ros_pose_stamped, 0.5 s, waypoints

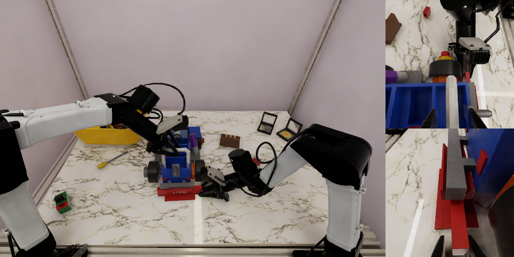R 222 -39 17, -6 90 -42, 100 6 -2, 21. L 278 54 181, -3 -71 -70, -100 -4 9, 34. Camera -161 -1 647, 76 0 -65, 0 -100 1
right_pose: {position: {x: 0.2223, y: -0.0385, z: 0.0173}, orientation: {x: -0.584, y: -0.609, z: -0.360, w: 0.398}}
right_gripper: {position: 0.0211}
left_pose: {position: {x: 0.2778, y: 0.0542, z: 0.1810}, orientation: {x: 0.676, y: -0.629, z: 0.248, w: 0.294}}
left_gripper: {position: 0.0338}

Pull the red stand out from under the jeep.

right_pose: {position: {x: 0.2263, y: -0.0345, z: 0.0233}, orientation: {x: -0.572, y: -0.611, z: -0.375, w: 0.398}}
right_gripper: {position: 0.0000}
left_pose: {position: {x: 0.2778, y: 0.0542, z: 0.1790}, orientation: {x: 0.678, y: -0.626, z: 0.246, w: 0.296}}
left_gripper: {position: 0.0000}
